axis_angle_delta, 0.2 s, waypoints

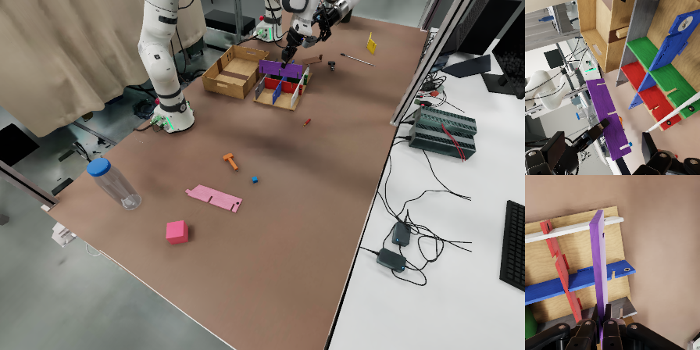R 377 -88 202, -23 -25 -94, -3 -96 26, 7. L 417 173 252, -39 -83 -39, 47 18 -86, 84. Camera 852 -1152 858, -30 50 -81, 88 48 -2

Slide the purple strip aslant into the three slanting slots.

right position: -0.2 -1.9 -4.2; rotation: -0.48 0.64 0.60 11.2; gripper: 0.0
left rotation: 0.33 0.43 0.84 0.1; gripper: 8.4
